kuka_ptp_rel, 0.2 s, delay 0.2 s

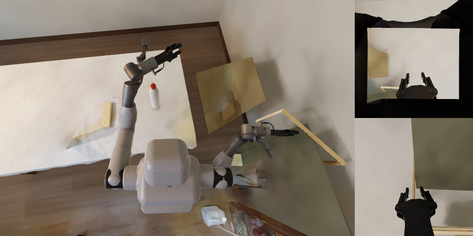R joints 2 7 38 -113 60 -48 -43, 228 -686 255, -5 -100 6, 3 -6 -100, 40. L joints -60 1 11 -80 -138 25 56, 603 -45 453, 56 -83 0, 1 0 100, 44. Camera -3 9 1218, 31 -6 -95, -1 -100 6

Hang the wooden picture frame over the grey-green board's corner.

END
